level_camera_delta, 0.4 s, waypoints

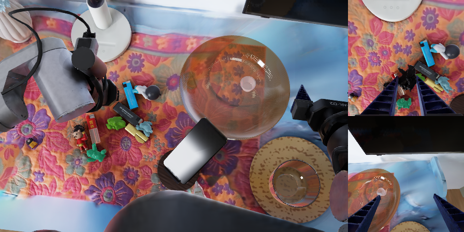R 303 651 223, 9 59 80, 99 2 -12, 103. L -176 787 255, 2 97 25, 100 -1 -5, 35. Camera 878, 0 97 26, 100 0 0

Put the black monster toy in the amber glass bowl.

L634468540512554497465
